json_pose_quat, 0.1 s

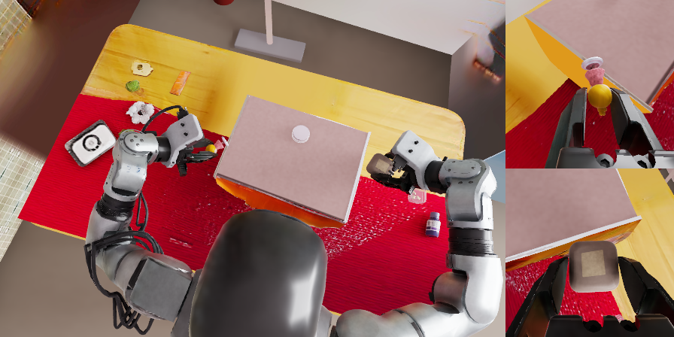R 339 -172 139, 21 60 -77, 93 -36 -3, 52. L 269 183 134, 44 -65 -62, -80 -59 5, 22. Camera 57 20 787, 29 10 -95, 30 -95 -1
{"right": {"position": [0.339, -0.172, 0.139], "rotation": [0.203, -0.780, -0.526, -0.272], "gripper": 0.052}, "left": {"position": [0.269, 0.183, 0.134], "rotation": [0.215, 0.809, -0.396, 0.379], "gripper": 0.022}}

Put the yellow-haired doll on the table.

{"right": {"position": [0.331, -0.199, 0.107], "rotation": [0.185, -0.804, -0.481, -0.296], "gripper": 0.011}, "left": {"position": [0.231, 0.212, 0.109], "rotation": [0.221, 0.787, -0.428, 0.386], "gripper": 0.000}}
